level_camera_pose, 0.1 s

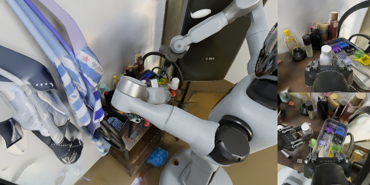R 150 783 811, -25 96 13, 33 -5 94, 47. L 33 848 769, -29 57 77, 93 0 36, 43. Camera 917, 0 77 64, 100 0 0
R537696453475596513533495594047 L508712442471557577593500536043

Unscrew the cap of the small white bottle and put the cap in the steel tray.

R537696453475596513533495594046 L510712439471557577593500536025
